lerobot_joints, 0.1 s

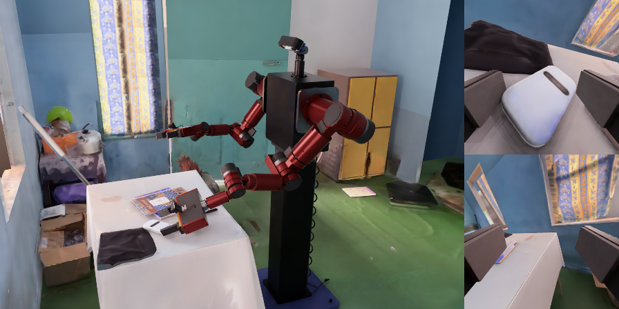R joints 122 -78 62 75 -115 7 -26, 575 -253 153, 88 47 6, 47 -85 -25, 78. L joints -119 -112 76 -78 -5 40 15, 698 365 35, 91 -20 -37, -10 -95 28, 77. Camera 901 1617 740, -32 -88 -34, -94 34 0
{"right_j1.pos": 122.0, "right_j2.pos": -78.0, "right_j3.pos": 61.5, "right_j4.pos": 74.8, "right_j5.pos": -114.8, "right_j6.pos": 6.9, "right_j7.pos": -26.1, "right_grip.pos": 100, "left_j1.pos": -119.2, "left_j2.pos": -111.6, "left_j3.pos": 76.0, "left_j4.pos": -78.0, "left_j5.pos": -5.1, "left_j6.pos": 39.9, "left_j7.pos": 15.1, "left_grip.pos": 99}

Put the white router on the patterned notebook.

{"right_j1.pos": 122.0, "right_j2.pos": -78.0, "right_j3.pos": 61.5, "right_j4.pos": 74.8, "right_j5.pos": -114.8, "right_j6.pos": 6.9, "right_j7.pos": -26.1, "right_grip.pos": 100, "left_j1.pos": -118.4, "left_j2.pos": -112.8, "left_j3.pos": 76.0, "left_j4.pos": -79.7, "left_j5.pos": -4.1, "left_j6.pos": 40.6, "left_j7.pos": 15.1, "left_grip.pos": 100}
